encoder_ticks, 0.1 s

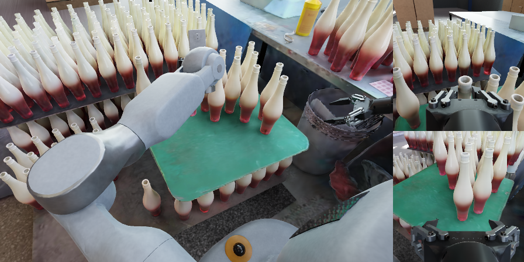R joints -144 49 112 123 58 -30 -47, 304 -444 207, 75 32 -58, 39 -92 0, 102. L joints -28 -75 57 -82 -110 23 -46, 714 -149 300, 80 -39 -44, -44 -90 0, 28. Camera 107 237 705, 56 -38 -74, -56 -83 0
412,2600,3326,3443,2704,1707,1517,102,1732,1195,2693,1114,797,2312,1528,28

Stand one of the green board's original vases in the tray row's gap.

412,2600,3326,3443,2704,1707,1517,102,1731,1238,2689,1079,789,2312,1512,0
